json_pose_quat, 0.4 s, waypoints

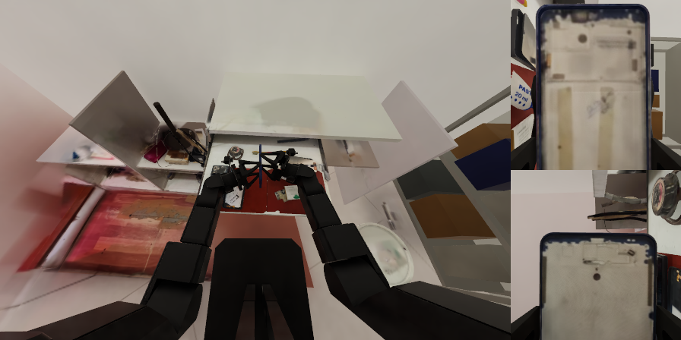R 530 -8 118, 42 91 0, -2 0 -100, 76. L 489 14 120, 42 -91 -1, 2 0 100, 76. Base. Camera 217 23 593, 50 0 -87, 0 -100 0
{"right": {"position": [0.530, -0.008, 0.118], "rotation": [0.691, -0.691, 0.157, -0.144], "gripper": 0.076}, "left": {"position": [0.489, 0.014, 0.120], "rotation": [0.688, 0.694, 0.157, 0.146], "gripper": 0.076}, "base": [0.000, 0.000, 0.000]}

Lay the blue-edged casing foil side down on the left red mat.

{"right": {"position": [0.530, -0.007, 0.121], "rotation": [0.692, -0.689, 0.154, -0.147], "gripper": 0.036}, "left": {"position": [0.488, 0.013, 0.121], "rotation": [0.690, 0.691, 0.161, 0.142], "gripper": 0.036}}
